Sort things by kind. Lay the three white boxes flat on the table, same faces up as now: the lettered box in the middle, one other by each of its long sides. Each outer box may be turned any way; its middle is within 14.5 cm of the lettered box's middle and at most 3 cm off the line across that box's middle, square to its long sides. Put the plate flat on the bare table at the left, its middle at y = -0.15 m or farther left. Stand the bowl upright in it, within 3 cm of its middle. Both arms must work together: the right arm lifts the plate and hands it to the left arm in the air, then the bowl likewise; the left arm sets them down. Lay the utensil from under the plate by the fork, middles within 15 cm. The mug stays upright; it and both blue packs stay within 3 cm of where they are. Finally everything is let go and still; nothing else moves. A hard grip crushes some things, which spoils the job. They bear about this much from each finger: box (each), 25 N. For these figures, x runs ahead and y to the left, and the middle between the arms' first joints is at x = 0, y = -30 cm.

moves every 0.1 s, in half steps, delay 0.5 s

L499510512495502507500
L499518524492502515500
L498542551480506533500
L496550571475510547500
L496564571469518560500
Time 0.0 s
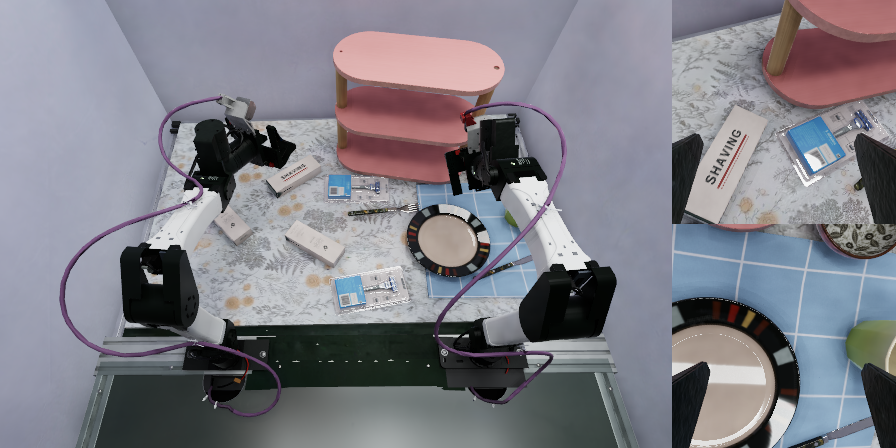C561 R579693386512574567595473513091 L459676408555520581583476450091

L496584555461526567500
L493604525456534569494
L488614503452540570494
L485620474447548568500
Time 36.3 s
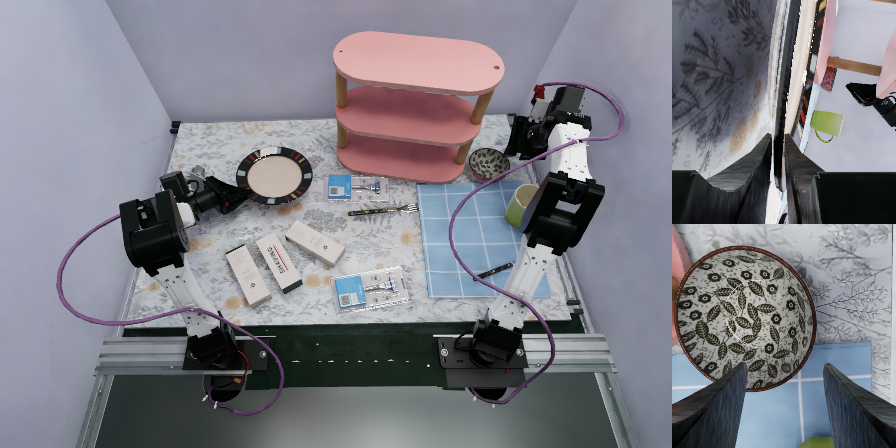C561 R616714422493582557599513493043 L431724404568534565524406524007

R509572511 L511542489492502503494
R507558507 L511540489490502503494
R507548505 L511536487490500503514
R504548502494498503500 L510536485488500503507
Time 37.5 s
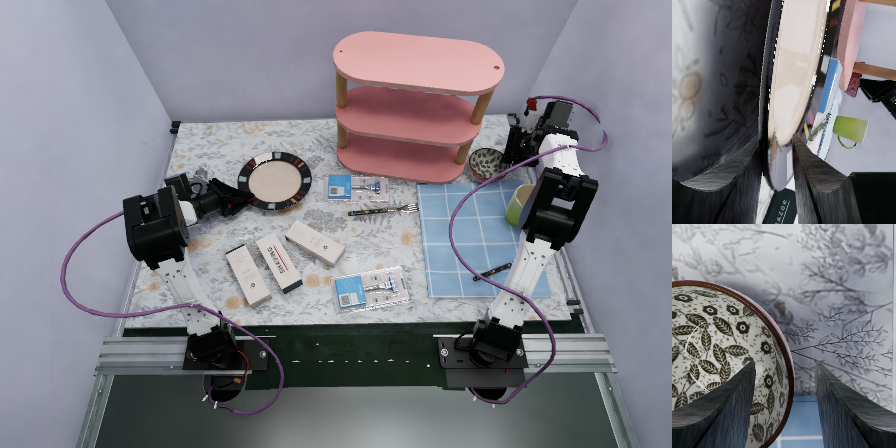C561 R619730427494581558599513493035 L430732405566539564530408526017

R507502495497502494490 L521428421489510513500
R507502493498502496490 L564422426491516523500
R507496493 L610422437495522541508
R507490493 L635432444496524557508
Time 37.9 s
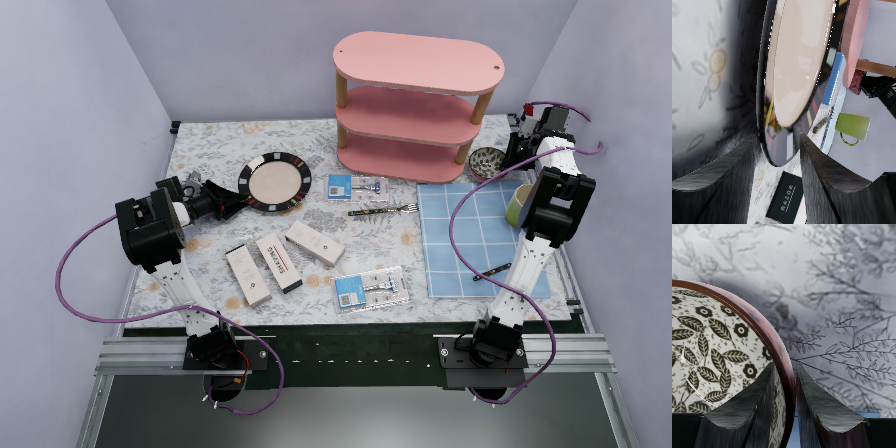C561 R618734427490581557598516494011 L426732402566540564530408526025

R509470489 L641450450498522567511
R510448485 L631464453496516573506
R515408474 L616472461499510579509
R516372466500500498490 L607476464502508584505
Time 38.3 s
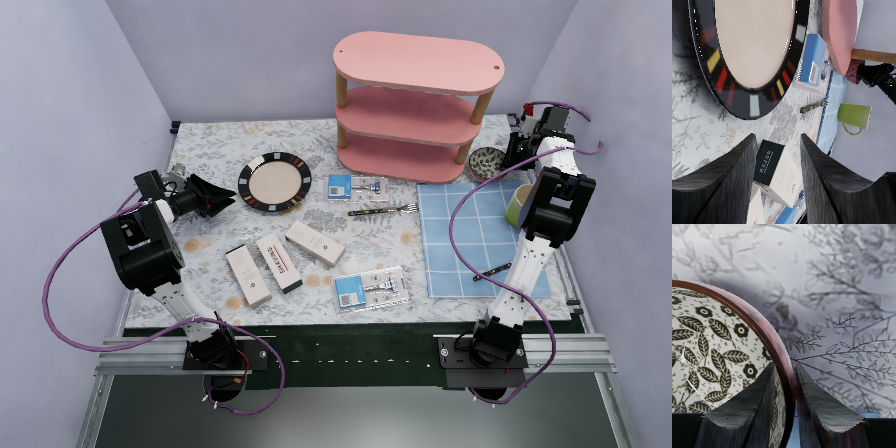C561 R618734427490581557598516494011 L421717396564541565537409520026

R504328445502496500491 L601478464504506588500
R486290431508494501491 L593478467506506592500
R439282408514490502491 L577488469506502590500
R399290391517486504491 L562504477506500590500
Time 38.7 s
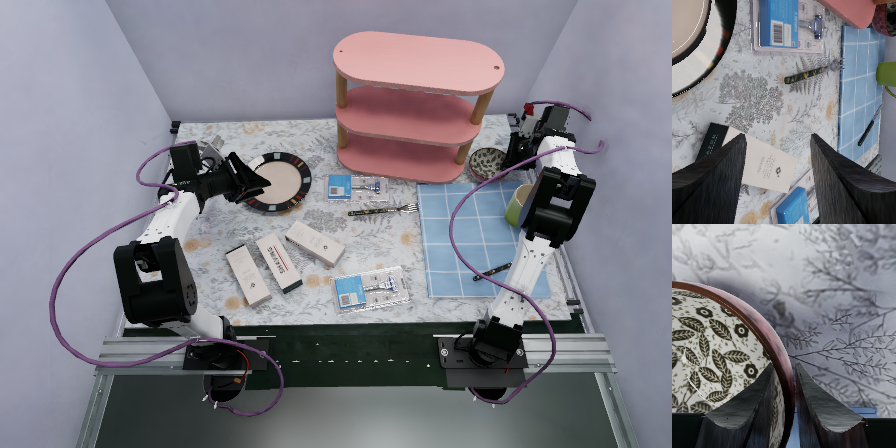C561 R618734427491582556599515493011 L448699390564549559561421499038

R355344378517486506491 L520546484499492577500
R325400375511486509491 L488574487494488567500
R301460394509486509491 L457578491490484550500
R297486416511488511491 L445564498490482537500
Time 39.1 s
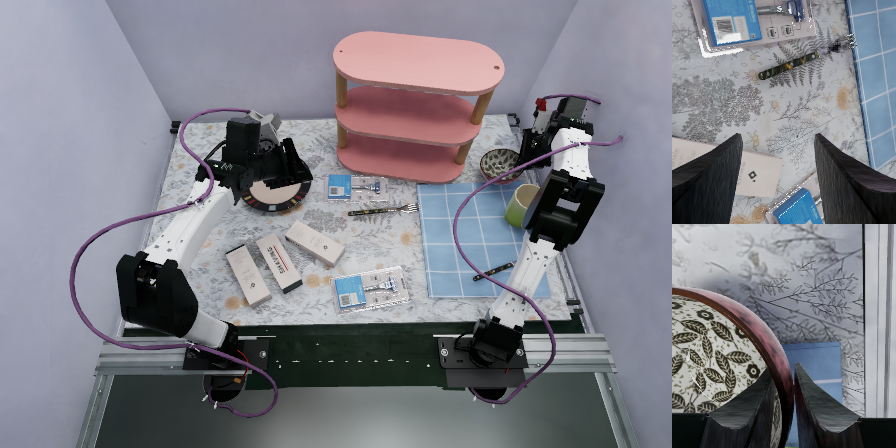C561 R623725419495587549599511491010 L474685386555561557582446479043

R304496442515494510491 L452546499493484529500
R310496455517498510491 L458538499495486523500
R308494476521502512491 L461538496495488523500
R301496486521504512491 L463538496492490521500
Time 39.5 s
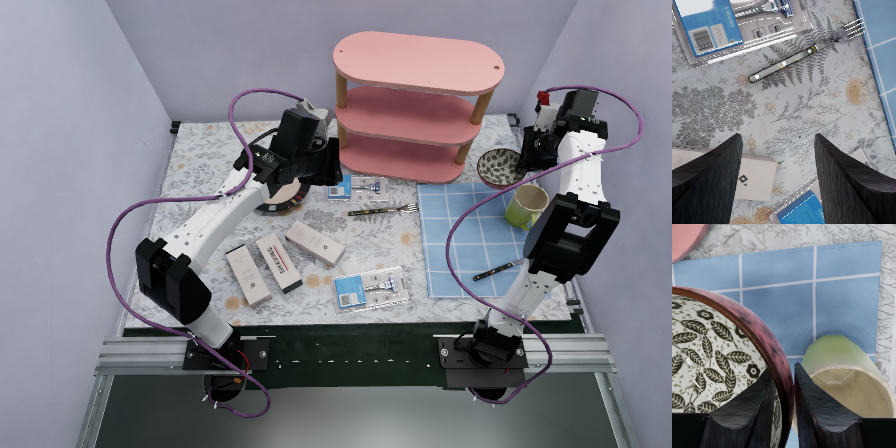C561 R607701397494586551600509497010 L492681383541569559591473468043

R297498499520508514491 L465538494492490521500
R296496511518510516491 L469536493492492519500
R296492529516512518491 L475532497494492515500
R296496545512512519491 L483524496495496511500
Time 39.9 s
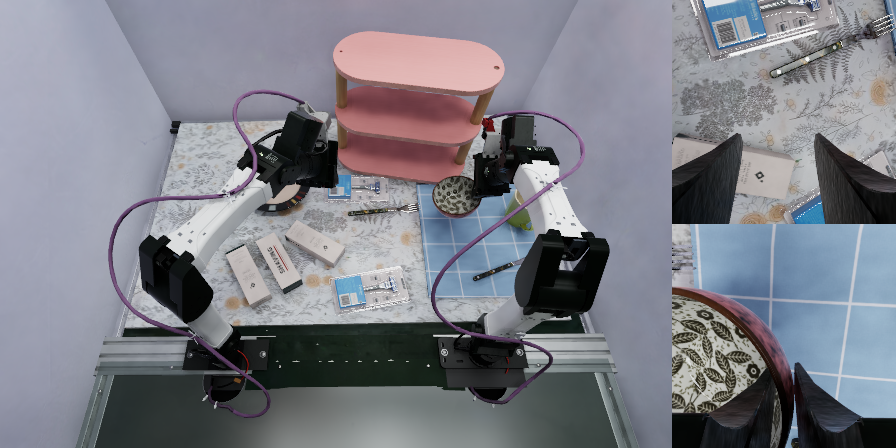C561 R580706383490588547600508506010 L489683383536571560593478471043

R316486559512514519491 L492518497496498504500
R334470565514512520491 L496512496
R387458553514514520491 L500506498
R428456538512512521491
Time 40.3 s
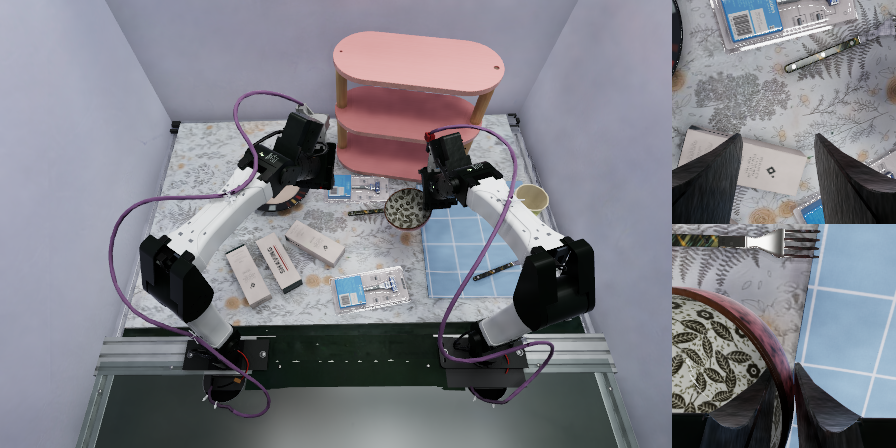C561 R550709378488586549599506514010 L487685383531574560595482473043

R464462520508512517491 L502496502
R473468511506508515491 L502494502
R473470509506506515491 L502496502
R473470509506504515491 L504494502
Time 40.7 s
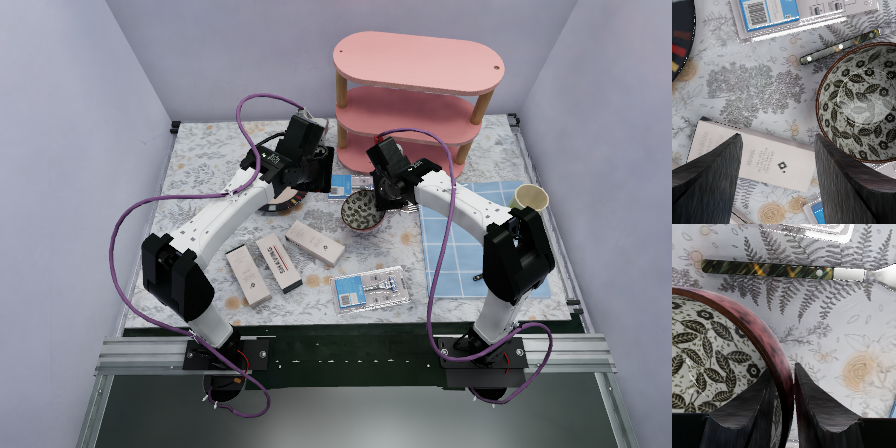C561 R520714382488586549599505515010 L484688383526576559596487476043

R473470509506504515491 L504494502
R473470509506504515491 L504494502
R475472509506504513491 L504494502
R479478506503502512491 L504494502
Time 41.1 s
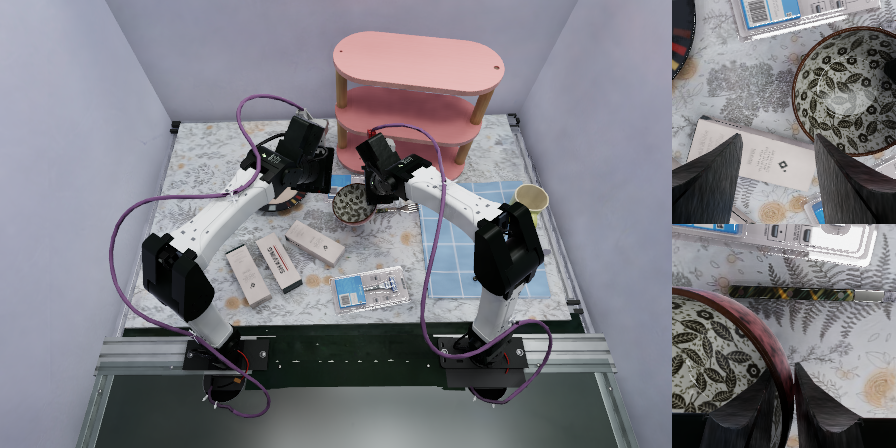C561 R517713385488585552599506512010 L484689383525577559596487476043

R484486502503500508491 L504494502
R488494499501498506491 L502496502
R490498497
R494498499
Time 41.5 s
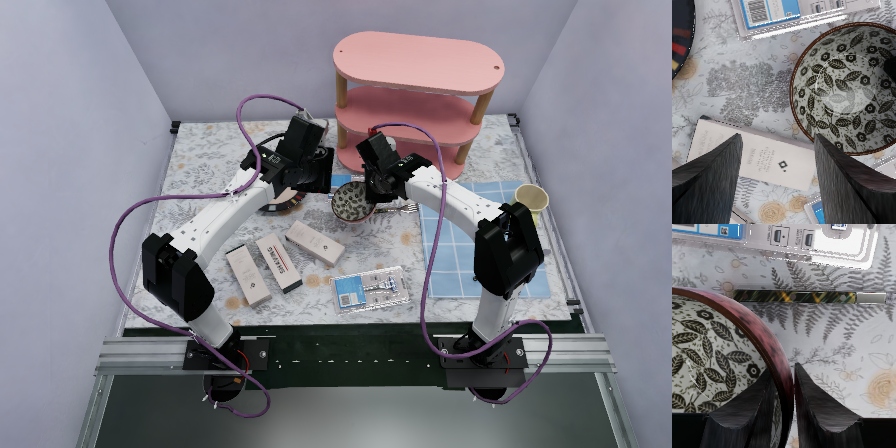C561 R516712385488584552599507511010 L484689383526577559596487476043

R496496500
hold
hold
hold
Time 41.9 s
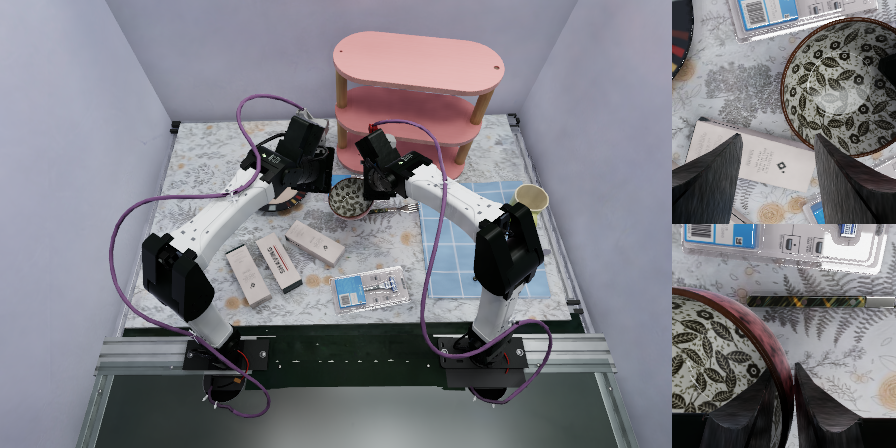C561 R514710386486583554599511509010 L485688383526576559596486475043

hold
L502510504502500496500
L507520507503500492500
L516550514508500483489
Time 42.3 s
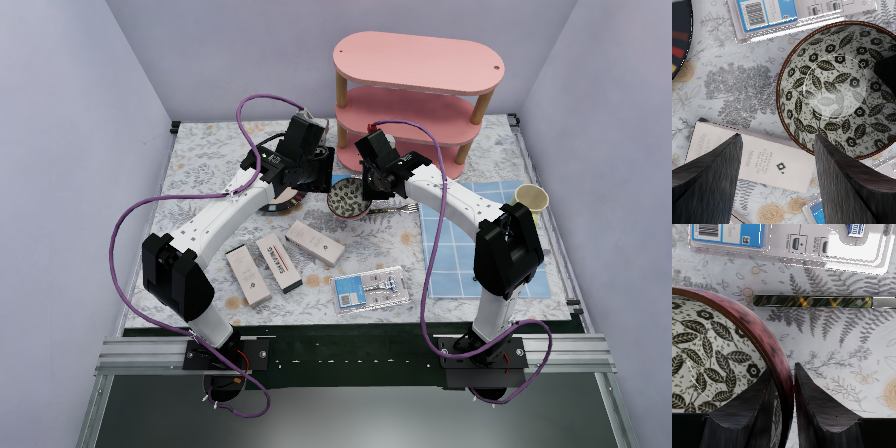C561 R513710386484583554599513510010 L485688383526576559596486475043

L520568520511498473489
L523568528514498468492
L529554539518496466500
L531530543519498472500
L531524541518498478500
L524520533512498485500
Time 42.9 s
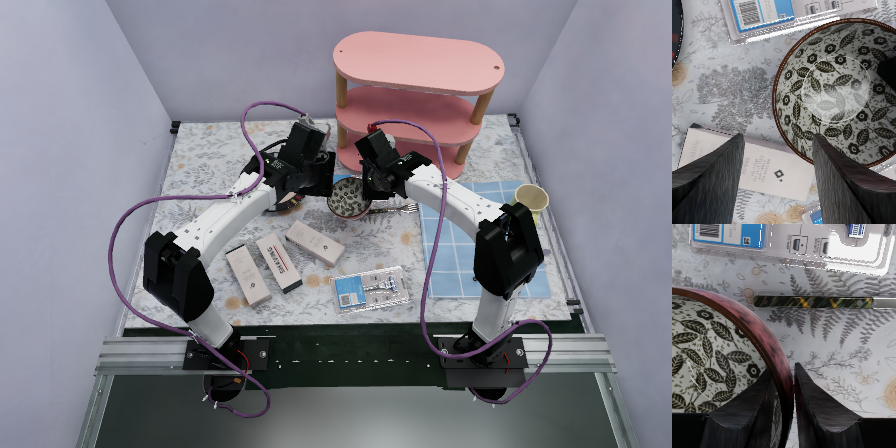C561 R513710386484583554599513510010 L486695383529576559595484474036

L515528526505498491500
L508528515
L503520510
L501516506
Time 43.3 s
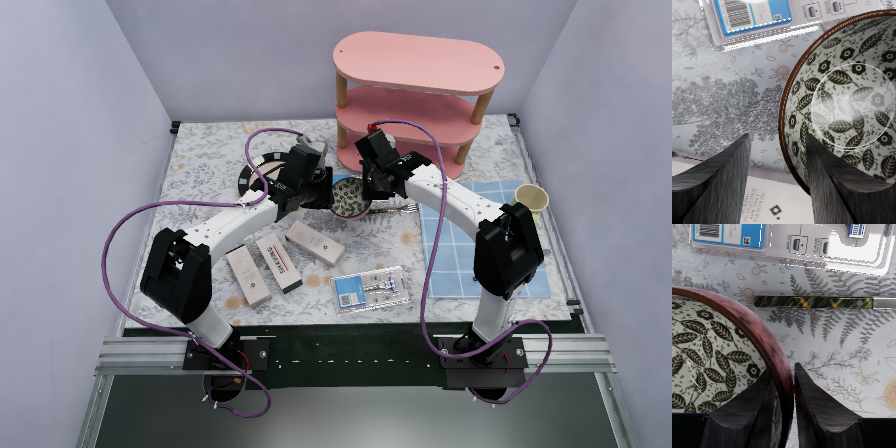C561 R513710386484583554599513510010 L487707385535571561594476474032

L498516502
L496518502
L496518500
L498514500496498498468
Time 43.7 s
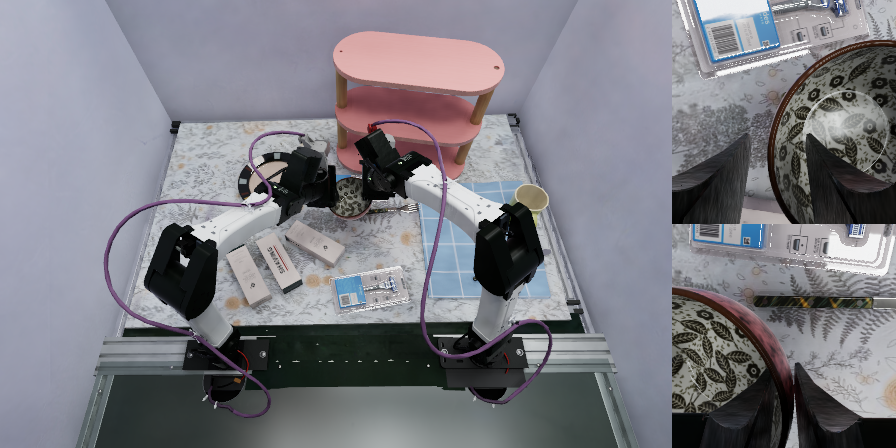C561 R513710386484583554599513510010 L491708388539565565592473472032

L500506498498498498468
L502500498500500500478
L494506497500500504490
R504502500 L494506497500500504490
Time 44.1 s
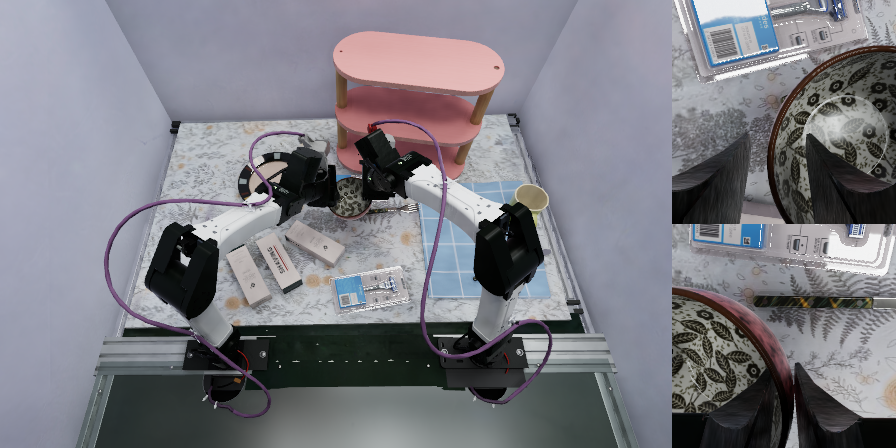C561 R513710386484583554599513510010 L491709389539565565592472472032

L494506497500500504490
L494504497
L493504495
L493504495
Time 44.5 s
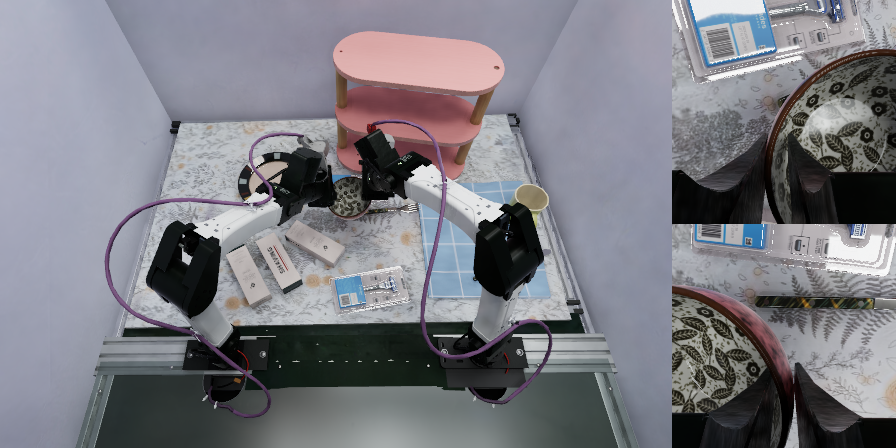C561 R513709386484583554599513510010 L491710389540565565591469474011

L494504497
L494504497
L494504497
L494502497
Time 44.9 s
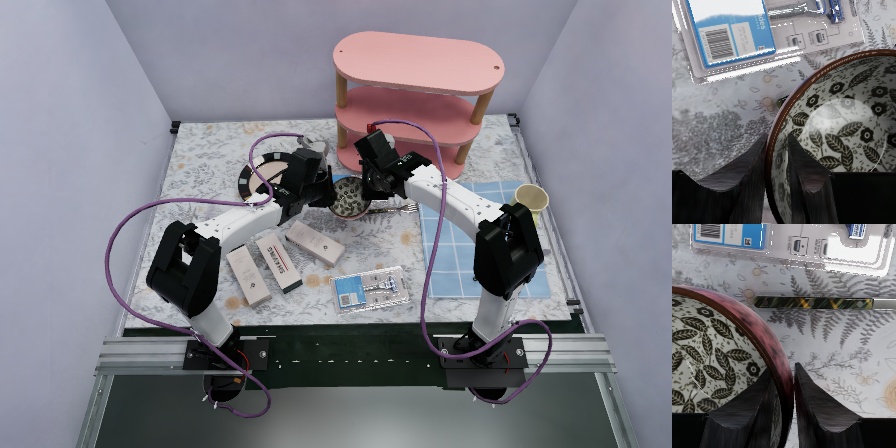C561 R513710386484583554599512510010 L492710389541564565591469474011

L494502497
L496502496
L496502496
L496502498
L496502498
L496502500
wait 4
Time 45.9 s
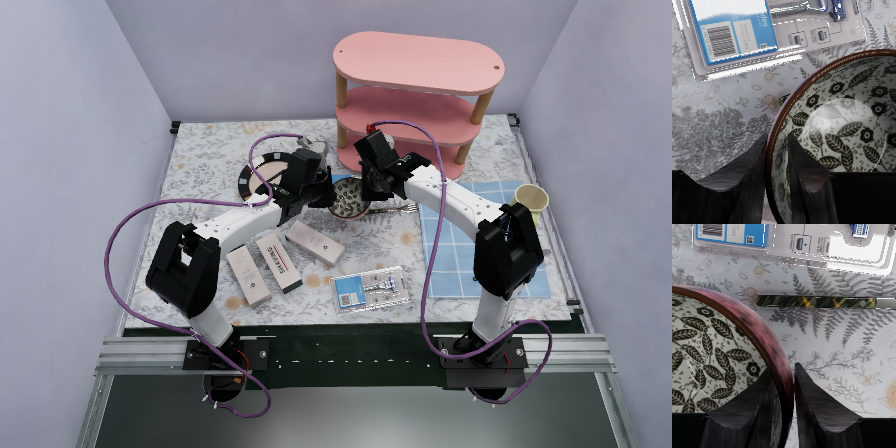C561 R513710386484583554599513510010 L491710389540565565592469474011

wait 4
R504498502
R504498502500500498523
R504498502500500498523
R504498502502500498521
R502508502 L521480510502498484491
R500520502 L535462520507498475491
R500524502496502496500 L537462522509498475491
R500524500496502496500 L535462522509498477491
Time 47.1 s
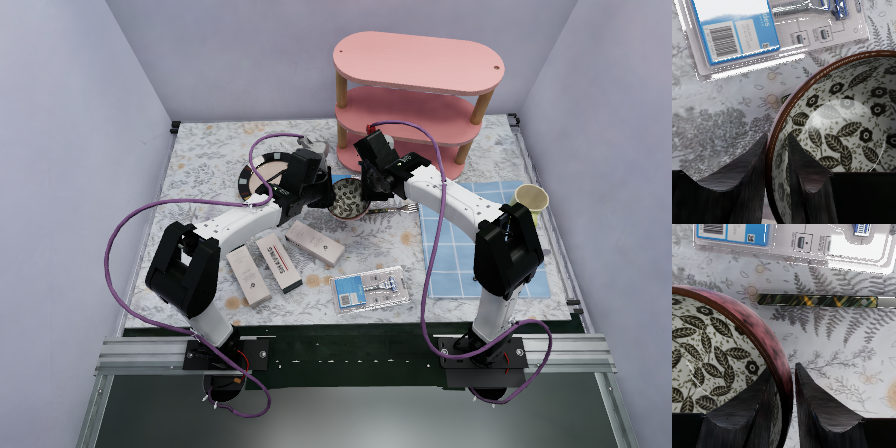C561 R513709386483583554599513511020 L489711388538567564593474473010

R500520500496502496500 L533464522510498479491
R500516500 L524468519508500483491
R500486496 L518474516507500489491
R499452494 L511480511505500493491
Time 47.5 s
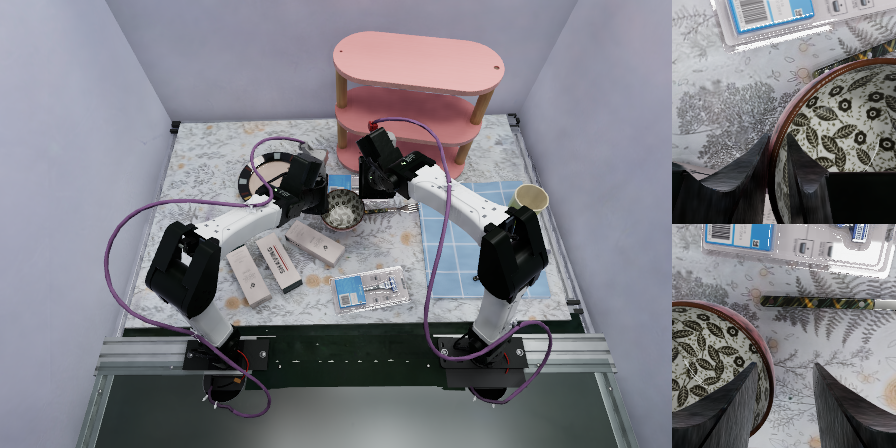C561 R513707386482581556598514511032 L486715386533572562594480474009

R509416489496504500500 L494486515
R518400480496508500500 L478494517500500502491
R561440457490524497500 L438500537497500508491
R602480438483540496500 L402502557497500512491
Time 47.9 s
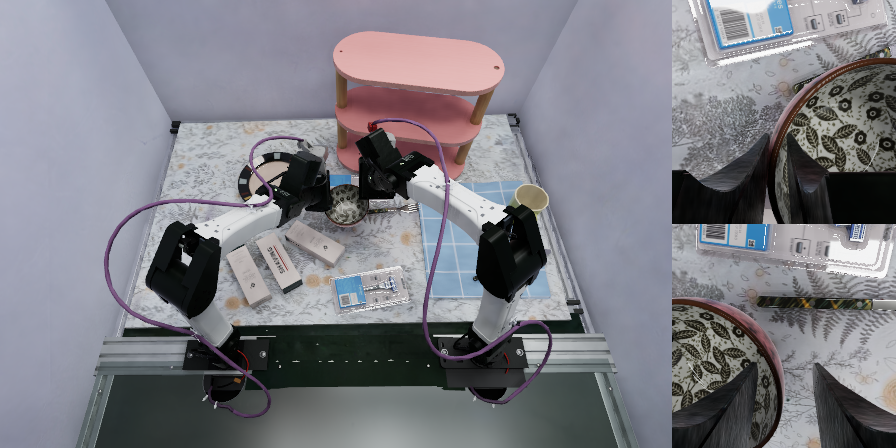C561 R513708386483582555599513511032 L489712388538568563593473474009

R642516419479558496500 L367508572494502519491
R661528413482568498500 L351516571491504523491
R663534413484574500505 L352522565487510524491
R660536417486576500505 L360526560485514524491
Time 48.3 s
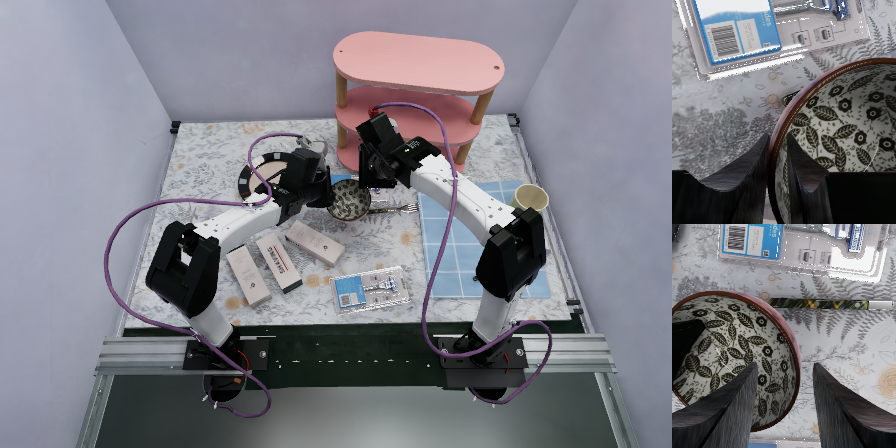C561 R513695387483581557599514510032 L490710390540565565592469474009

R656540420486576500506 L363532554484516522491
R656546420484576500500 L365534552482516522491
R655550416484576500500 L376544542482516520491
R653550414484574500500 L387552535482516518491
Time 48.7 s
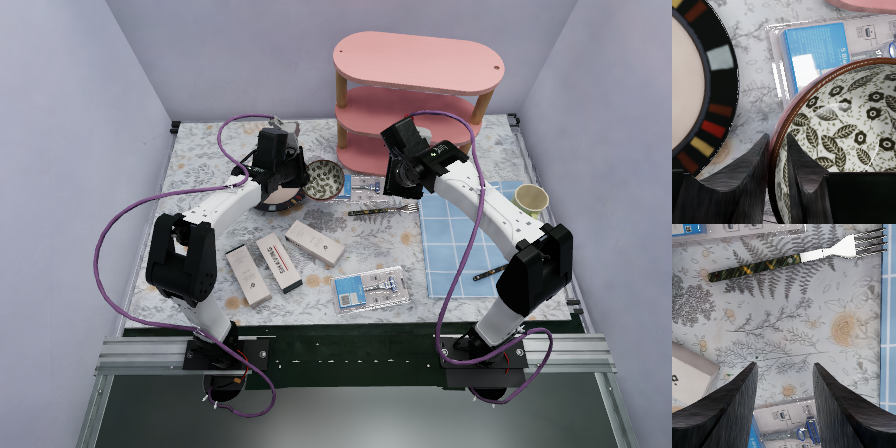C561 R533696377498585552598511486032 L470708405533565568594473480009

R649552413484572498500 L427560510483516514491
R647552413484572498500 L461564490483516510491
R639558416482568498500 L489550475485514506491
R634562418482564498500 L505532473488514503491
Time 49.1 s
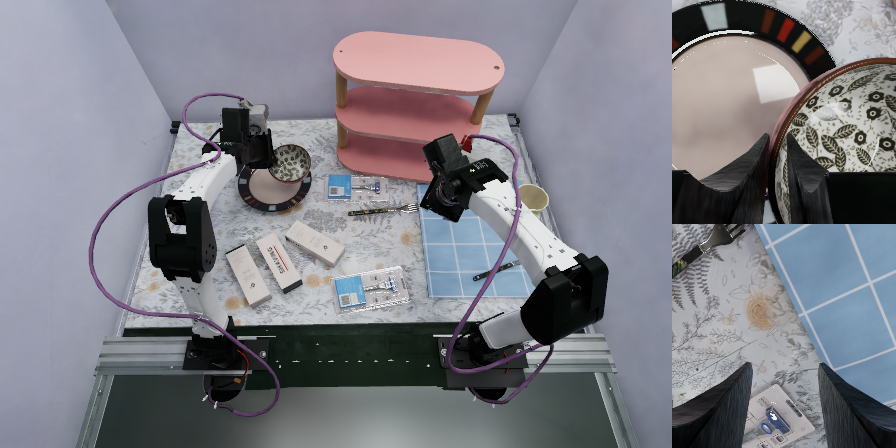C561 R557702366516589544587508451038 L447709421528569567596480481009

R599566434486548500500 L509520473490512501491
R569568452490534499500 L507518473490510501491
R532552478498514498500 L505518473490508501491
R511536495 L505518473490508501491
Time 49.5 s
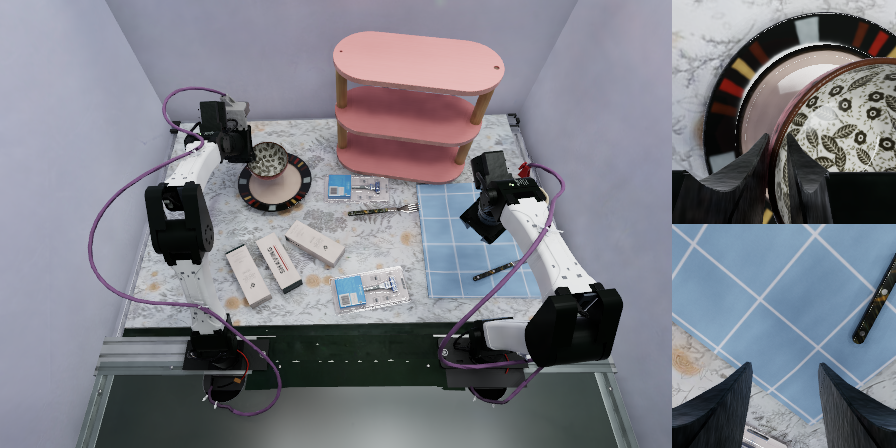C561 R578707356529591531566505425038 L433715428524572565597485481009

R504520502 L505518473490506501491
R502512500 L503516475490504501491
R502510496 L502514480492502501491
R501510492 L502510486494502501491
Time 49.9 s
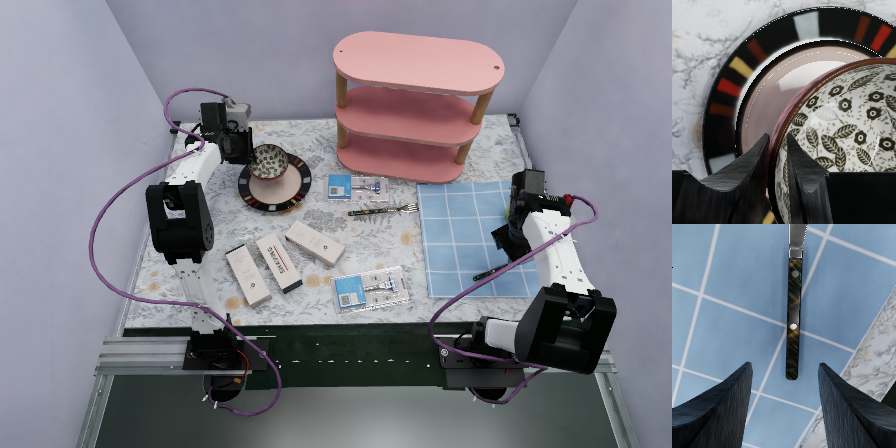C561 R598718344536593511538497408038 L433716427525573564597486478009

R501510490 L501504492
R499510490 L502496498
R499506490 L500494502
R502502496 L500494502
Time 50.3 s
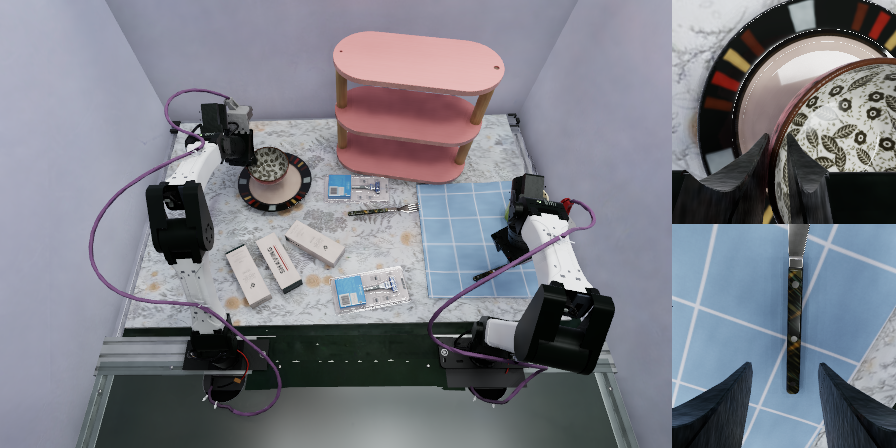C561 R598720345536592513538498407038 L434718426526575561596486476009

L500494502
L500494502
L500494502
L500494502
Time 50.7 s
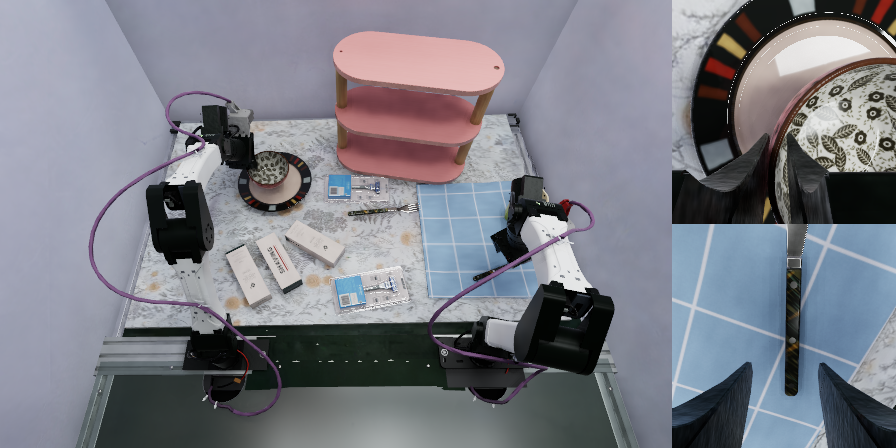C561 R598721345536592513538498407038 L434719424526577559596485476009

L500494502
L500496502
L500496502
L500496502
L500494502
L500496502
L500496502
L500496502
L500496502
L500496502
L500496502
L500496502
L500496502
R506512501 L503506506500500496491
R510524503 L505518509497500492491
R523552503498502500496 L510540517494500487491
R531572509 L513562523490498481491
R528576513 L509576523488498483491
R522568518 L506586519488498485491
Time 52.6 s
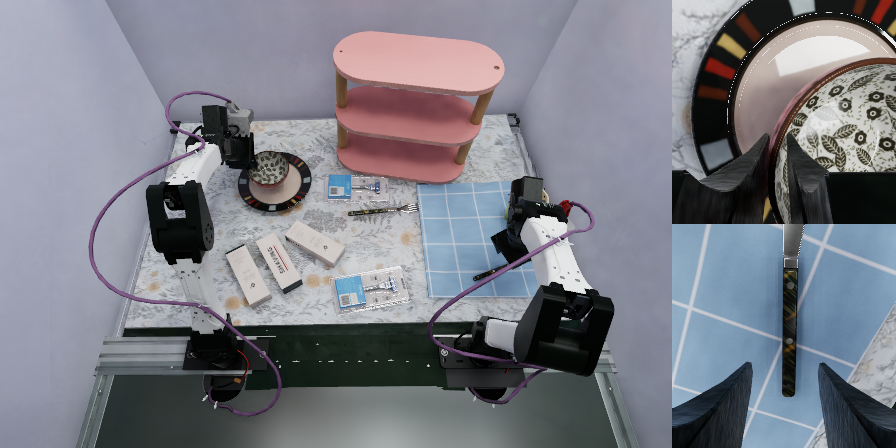C561 R599721344537592512538497407038 L434719424527576559596485476009

R511542525508496499500 L502566516491496491491
R505528526510496501500 L498542514497496494491
R500514520508496501500 L497532512497496494491
R498508514506498503500 L497534506496496496491
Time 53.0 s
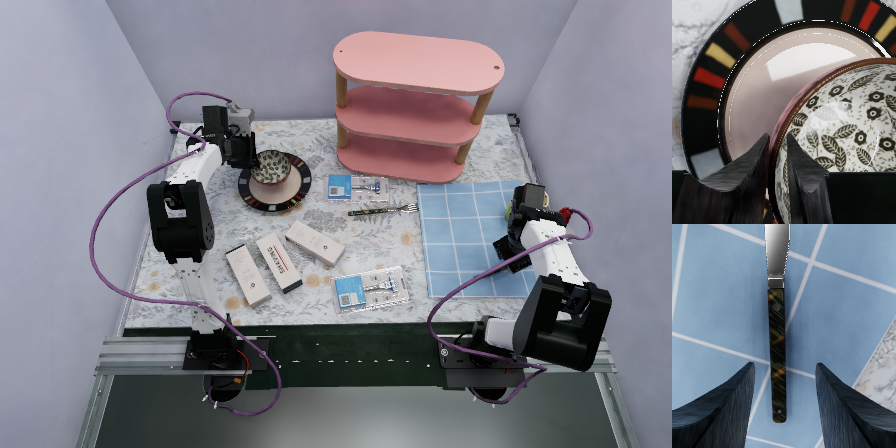C561 R602729342537592509536494407035 L436721425531575558595481474009

R495506511 L496538500492496497523
R495504507 L496538498492496497523
R494504505 L496540496490496497521
R493506505 L493542495488496497500
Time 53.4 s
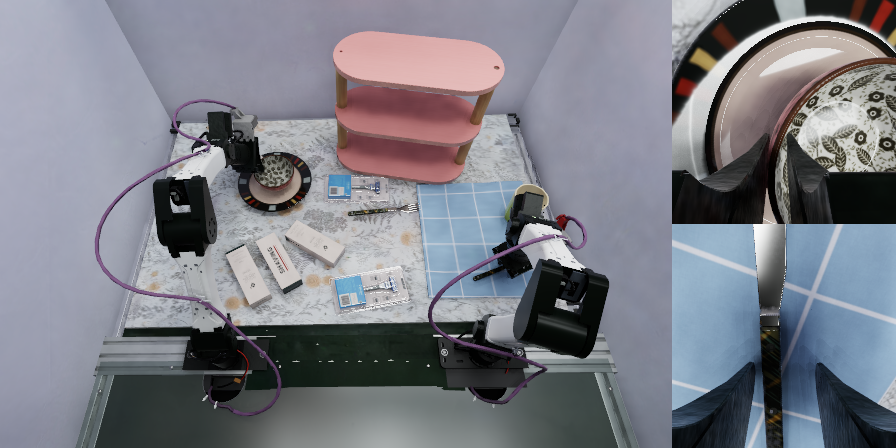C561 R604736343538592510536495407035 L437727427533575557594478474009

R494506503 L491544493488496499500
R494504503 L491540493488498499500
R496500502 L491526495492498501500
L491496495
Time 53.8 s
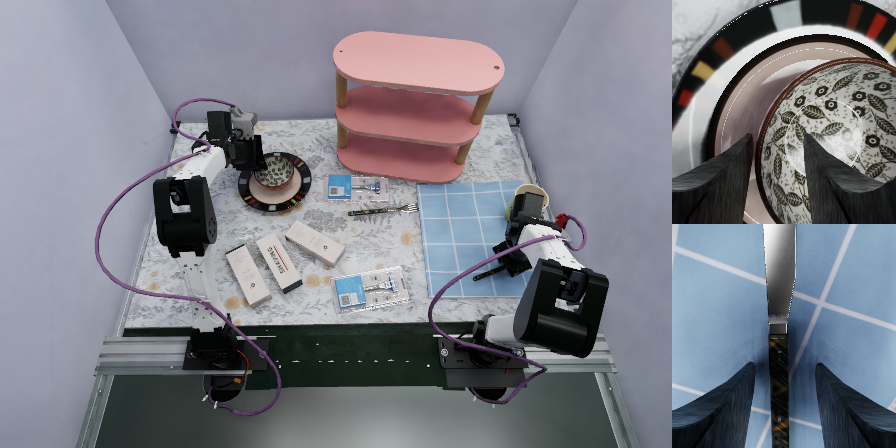C561 R605737344539591512536496407035 L438726428534573559594477474030

L496472496
R498500500500500500465 L495432493
R498500500500500500465 L495392491
R498500502500500500477 L497352472511500505508
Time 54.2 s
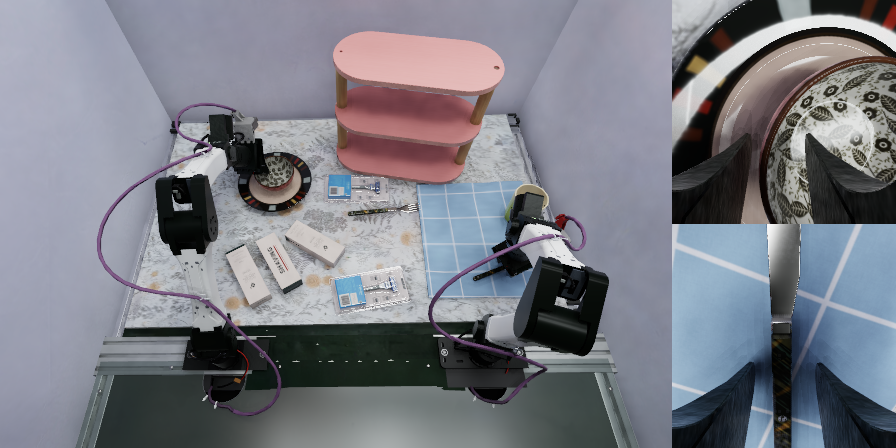C561 R604737345537592512537497407035 L437731427535575556594475476031

R498500500500500500490 L500322450517500506508
R500500500500500500490 L509308416523500509517
R500500500500500500490 L514316394526498513511
R500494500 L516348371522498516518
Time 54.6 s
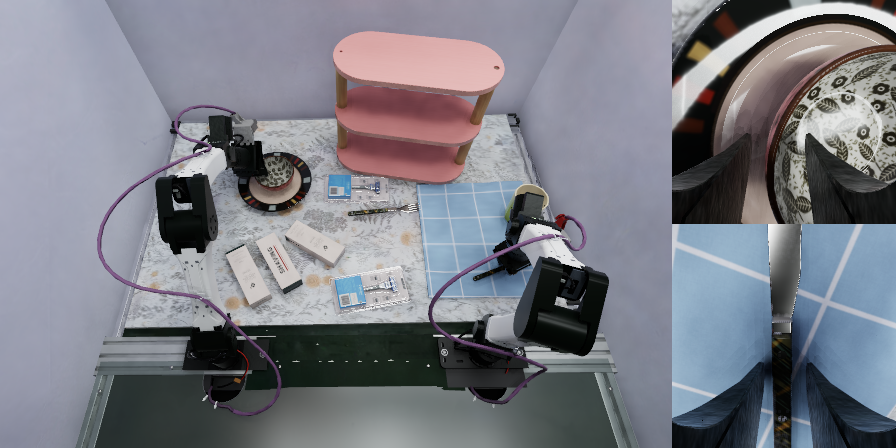C561 R604737345537592512537497407017 L437731426535577553594474477031

R500488500 L519374367520496518511
R500464496500498500490 L523390365520496518518
R499438494500496500490 L521394363520496520511
R500402466500476500490 L518394361522494520508
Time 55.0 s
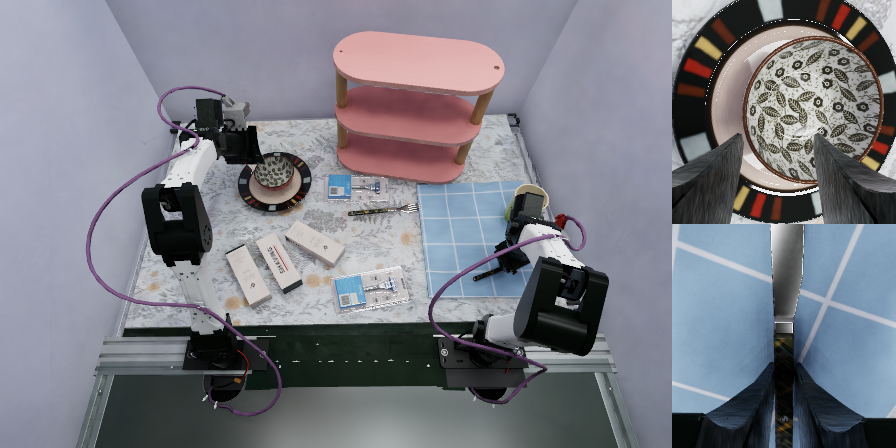C561 R604737345537592512537497407011 L436709421534573560594476476045

R503374441502456498490 L514392361522494520500
R497358404502428498490 L510410376518492518500
R482358381496406496490 L504430391514492517500
R459372386490384497490 L496468428504490514500
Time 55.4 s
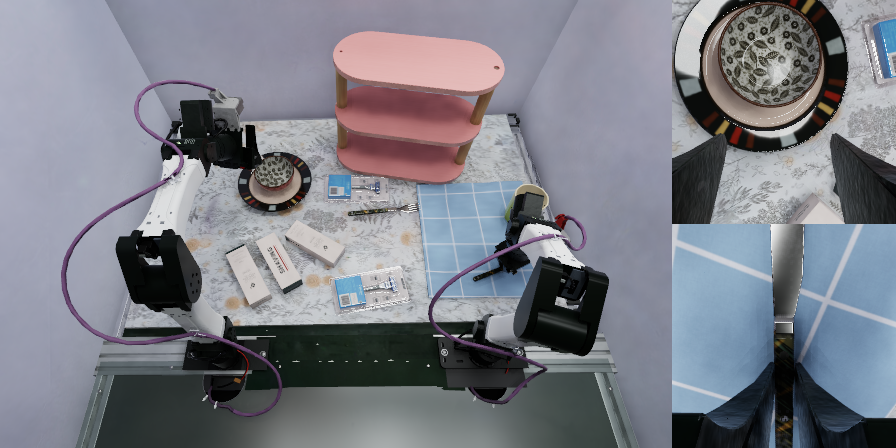C561 R604737345537592512537497407011 L439689404530567568595484474062

R438388398486370500490 L491492459499490510500
R415412427484362502490 L490504481497492508500
R400426449486360502490 L491504491499494506500
R385446479490360503490 L495500493500496504500
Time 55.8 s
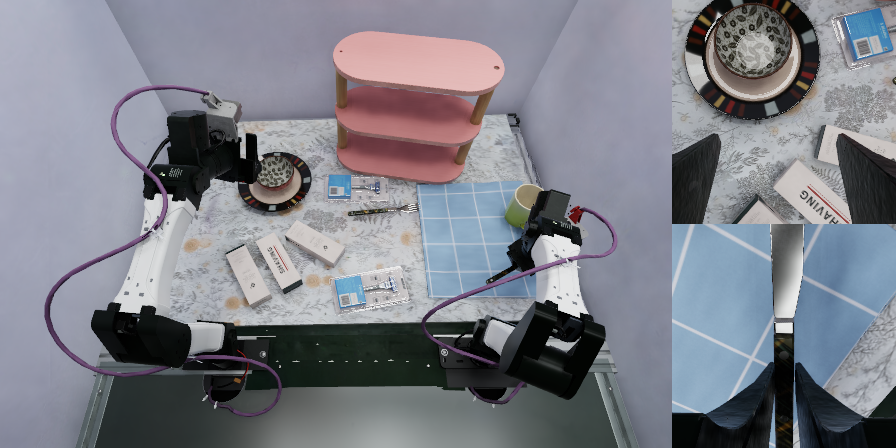C561 R605722340535591520548501412011 L443669384526558577596495472069

R375458500494362503490 L497496494
R372476525496370502490 L497496494
R374488543498380502490 L498496496
R375506567500388502490 L498496496
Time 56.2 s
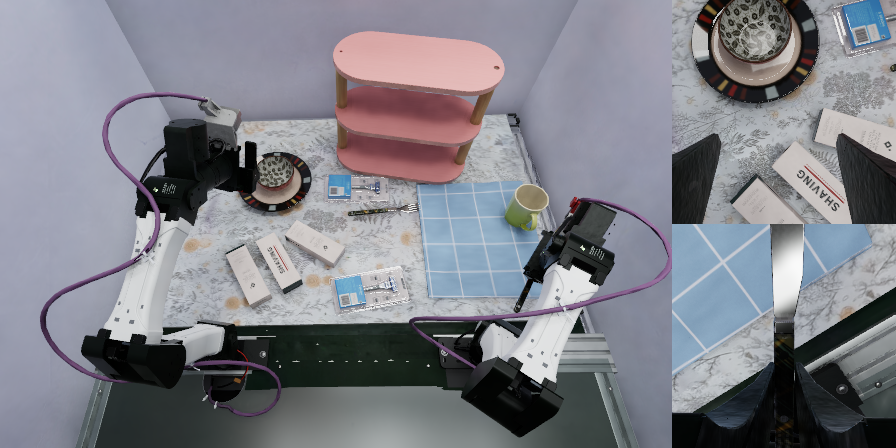C561 R600701325523590536587497452011 L444665376522557579596499474069

R377516588502394504490 L498496496
R376528617511396505490 L498496498
R374538633515396506490
R376546647519398510490
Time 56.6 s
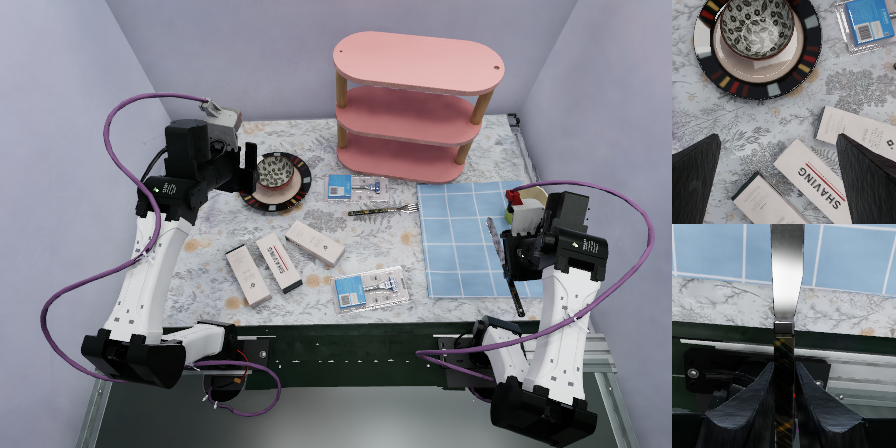C561 R582696326495592539598497519011 L443665376521558579597500474069

R377550653522400514490
R381554657522402516490
R383560656522402516490
R393566641518410516490
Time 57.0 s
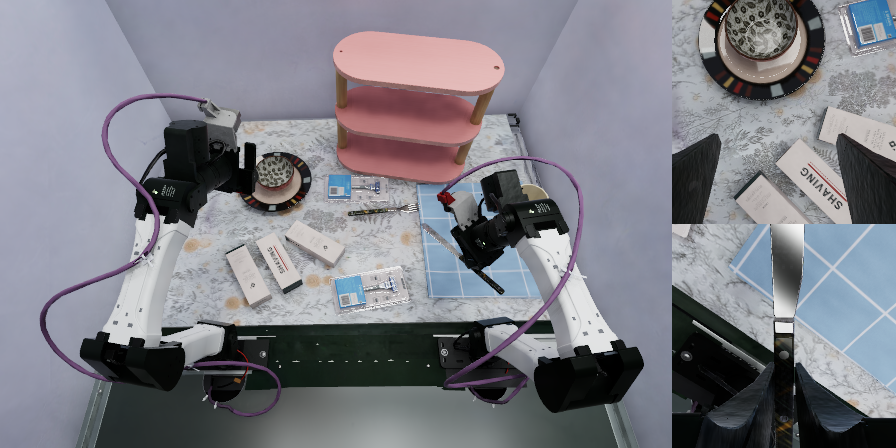C561 R566701334478595524577502564011 L443664375520557580597501475069

R403568624518416516490
R429550587516438514490
R450530556514456515490
R467504528512472513490
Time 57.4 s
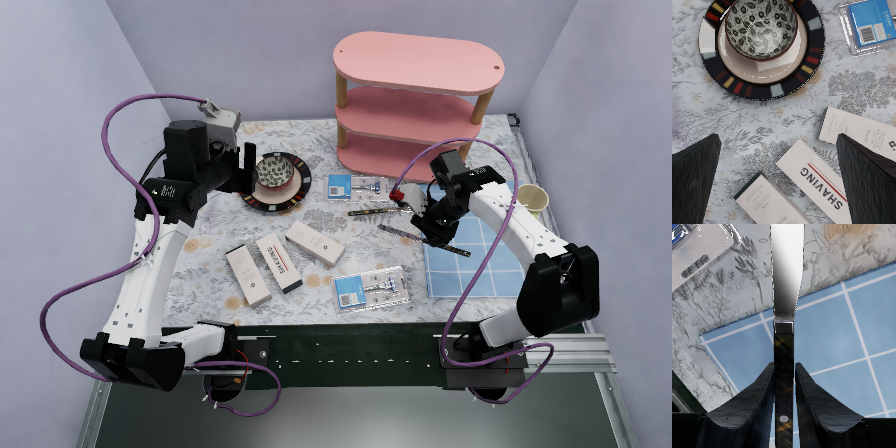C561 R548716356469595506534505594011 L443664375520557580597501475069

R474486517510482513490
R477480513507488511490
R479480510505492509490
R481482508503494510490
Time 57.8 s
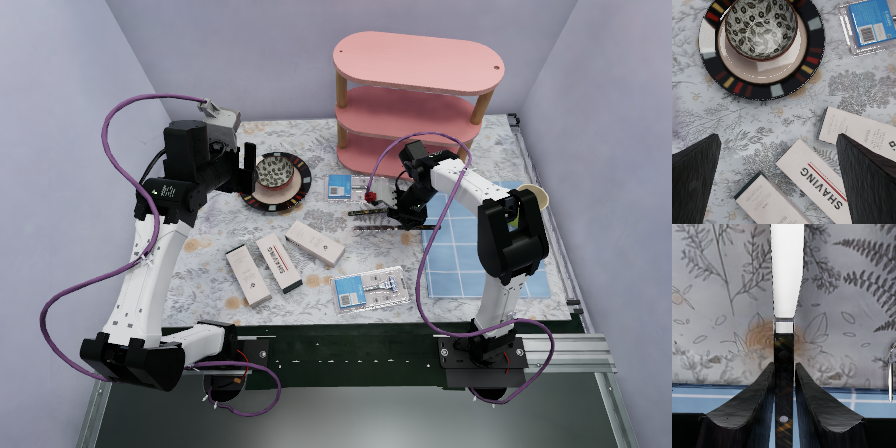C561 R537730373466594497500504600011 L443664375520557580597501475069

R481482506503496508490
R482486504501496508490
R490492499
R494496497
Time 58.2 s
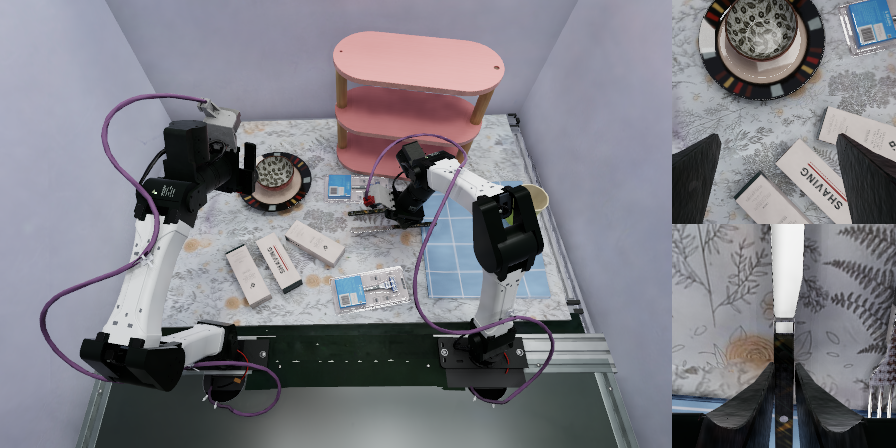C561 R535732375464593497493501600011 L443664375520557580597501475069

R499500494
R501502494
R503502494
R504502496
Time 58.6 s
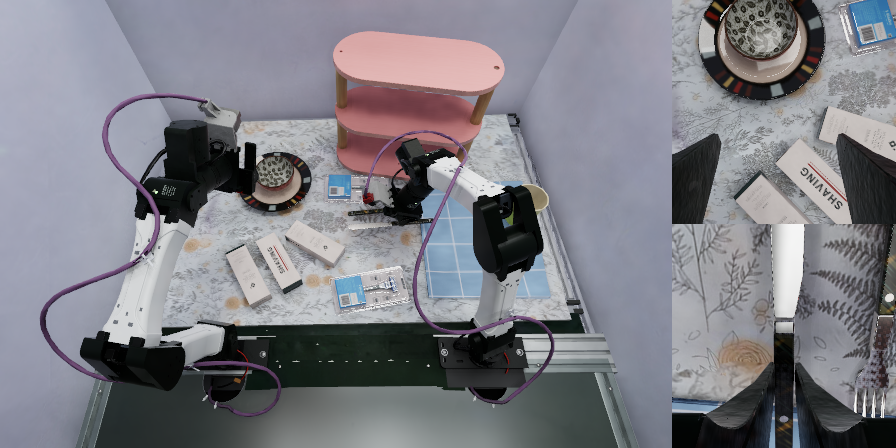C561 R533730376461592498491498600011 L443664375520557580597501475069

R504502496
hold
R502510498
R502520500
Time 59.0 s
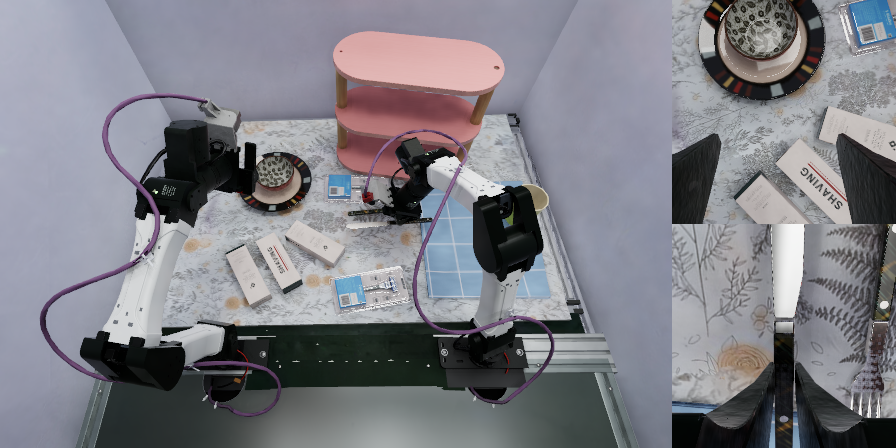C561 R533729376460592498490498599011 L443664375520557580597501475069

R502536500
R504550496
R504550496
R502540500
R499522506
R499514506
R500512504504500500520
R500512500502500500520
R502512500502500500519
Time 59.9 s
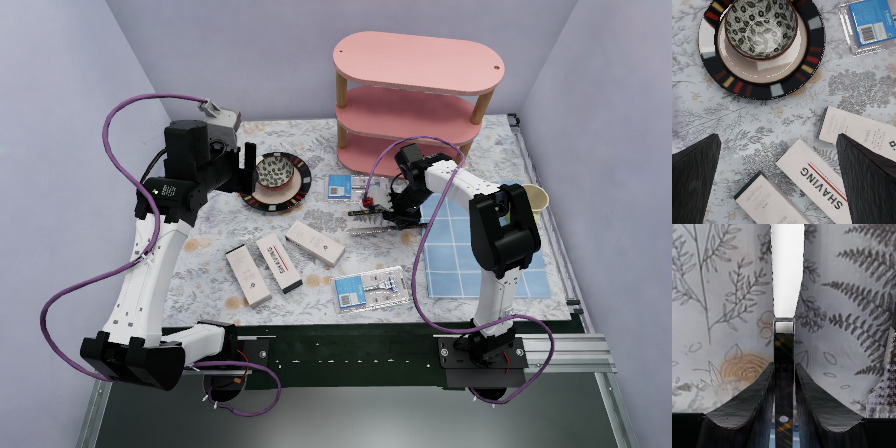C561 R533735375461592495490501600011 L443664375520557580597501475069

R502512498
R502510498
R502506500
hold
